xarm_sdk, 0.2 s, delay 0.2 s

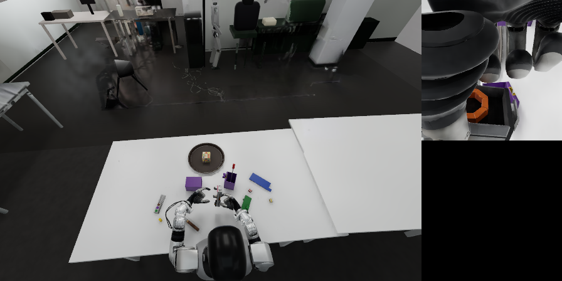R 276 -18 109, 13 99 5, -96 11 26, 39, tips -8 -76 133, -9 -128 132, 4 -79 86, 19 -84 84, 33 -87 74. L 289 51 150, -13 -99 -8, 98 -12 -17, 59, tips -17 62 138, -18 136 134, -1 79 85, 14 83 83, 28 83 77. Camera -73 42 1062, 64 -2 -77, -6 -100 -2
right.set_servo_cartesian([276.5, -17.9, 108.7, 78.3, 74.6, 161.3])
right.set_gripper_position(387)
right.move_thumb(-8.3, -75.8, 132.5)
right.move_index(-9.2, -127.6, 131.8)
right.move_middle(3.8, -79.4, 85.9)
right.move_ring(18.6, -83.6, 83.8)
right.move_little(33.3, -87.4, 73.7)
left.set_servo_cartesian([289.5, 50.8, 150.3, -115.0, 79.1, 147.6])
left.set_gripper_position(584)
left.move_thumb(-16.7, 62.5, 137.6)
left.move_index(-18.1, 135.8, 133.7)
left.move_middle(-1.0, 79.2, 85.1)
left.move_ring(13.9, 82.6, 83.2)
left.move_little(28.3, 82.8, 76.7)

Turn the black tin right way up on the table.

right.set_servo_cartesian([272.3, -11.9, 107.8, 75.9, 74.0, 160.1])
right.set_gripper_position(0)
right.move_thumb(-8.5, -75.3, 132.7)
right.move_index(-9.1, -127.3, 131.8)
right.move_middle(3.8, -79.4, 86.0)
right.move_ring(18.6, -83.6, 83.9)
left.set_servo_cartesian([285.4, 33.8, 145.3, -108.6, 77.7, 154.0])
left.set_gripper_position(625)
left.move_thumb(-16.5, 62.9, 137.6)
left.move_index(-18.0, 135.3, 133.8)
